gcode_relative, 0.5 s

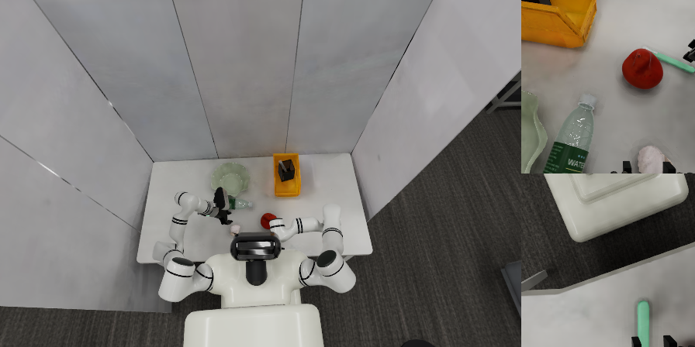R 229 -105 62, 16 -6 -98, 32 95 -1, 27. L 315 133 133, 7 -41 -91, -99 -17 0, 37. Camera -120 -20 1400, 47 -1 -88, -4 -100 -1

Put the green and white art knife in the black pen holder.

T1 G91 G1 X-7.5 Y1.9 Z-30.9 A0.0 B0.0 C0.0 S28.1
T2 G91 G1 X0.0 Y0.0 Z0.0 A0.0 B0.0 C0.0 S35.9
